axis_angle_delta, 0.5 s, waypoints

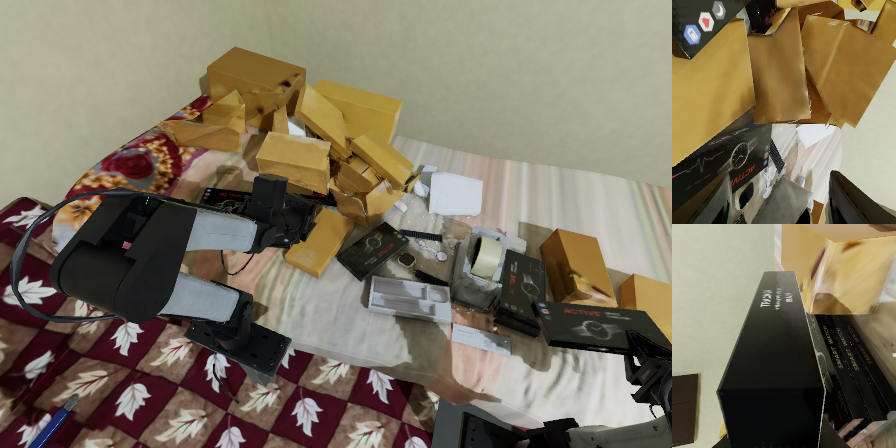R 250 -427 185, 92 27 -28, -25 -15 -96, 20. L 317 246 176, 80 -24 -55, 54 -11 83, 50. Camera -140 9 755, 60 23 -77, 37 -93 1

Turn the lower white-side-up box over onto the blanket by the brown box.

right position: -1.7 -8.4 -5.7; rotation: 0.29 0.24 -0.93 19.4; gripper: 0.0
left position: 0.9 6.5 -6.5; rotation: 0.09 0.36 0.93 25.2; gripper: 4.9
